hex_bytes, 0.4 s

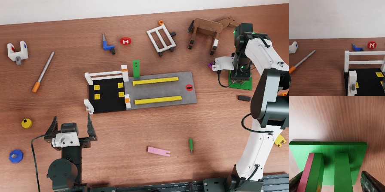R 391 877 402, 25 97 -2, 13 -1 99, 57. L -213 724 178, -11 10 99, 99 4 10, 96. Camera 910, 1 94 33, 100 -1 0

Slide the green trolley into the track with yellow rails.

7FE7F87FD8008008006D9800800800800800800014
